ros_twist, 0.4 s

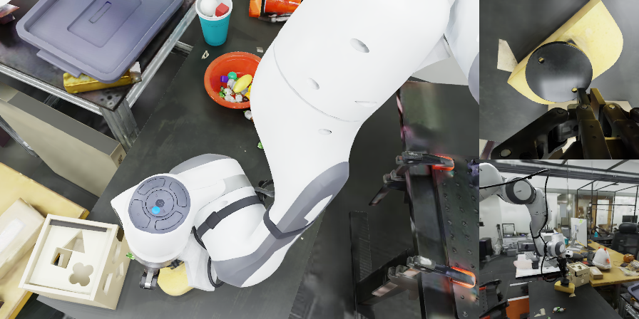R 665 86 101, 19 -2 -98, 10 100 0, 8. Camera 503 243 868, 2 -45 -89, -100 -7 1

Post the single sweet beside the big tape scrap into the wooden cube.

twist: {linear: {x: 0.000, y: -0.001, z: 0.000}, angular: {x: 0.00, y: 0.00, z: 0.00}}
gripper: {position: 0.000}
